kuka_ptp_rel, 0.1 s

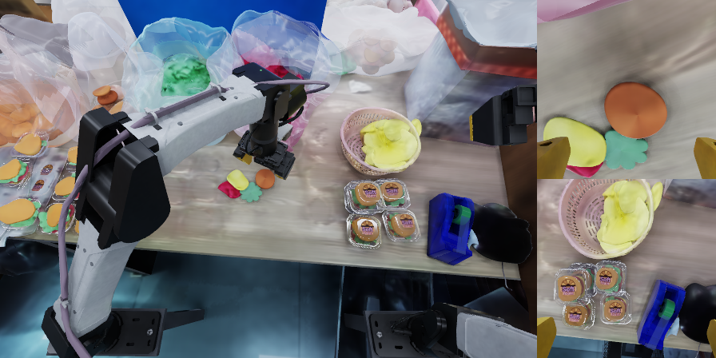R joints -12 77 97 -84 -5 -12, 274 -351 310, 44 0 -90, 3 -100 1, 94. L joints -41 138 123 -76 0 -14, 355 7 61, 0 0 -100, -45 -89 0, 78. Camera 53 -3 569, 46 0 -89, 1 -100 1

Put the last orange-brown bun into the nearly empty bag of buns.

L: PTP_REL {A1 -0.13, A2 -0.04, A3 -2.59, A4 2.20, A5 0.01, A6 -0.09}
L: GRIP(78.9)
